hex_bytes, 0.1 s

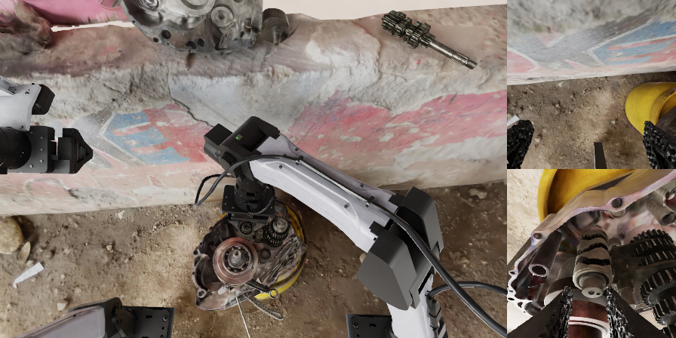R -27 583 154, -11 95 -31, 99 10 -6, 32. L -337 393 228, 2 90 44, 100 -1 -3, 94. Camera 705, -2 90 44, 100 2 0

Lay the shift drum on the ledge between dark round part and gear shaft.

8027FB809800800800AA2800800800800800800000
